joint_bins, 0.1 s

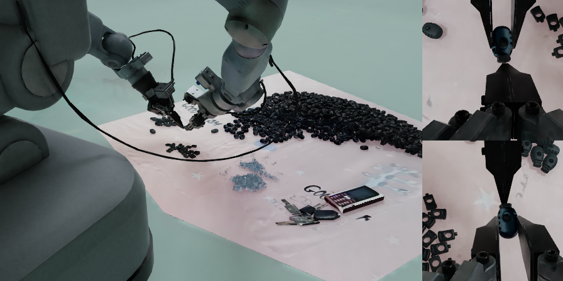R joints -20 66 -57 48 17 15 -26, 505 -8 46, 23 69 -69, 96 -4 28, 14. L joints 21 -66 52 -48 -10 -11 31, 506 19 42, 18 -63 -76, -96 5 -27, 0. Camera -604 -742 711, 76 45 -47, 51 -86 -1

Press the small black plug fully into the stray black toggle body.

128 128 128 129 128 126 128 0 128 127 128 128 128 129 128 0
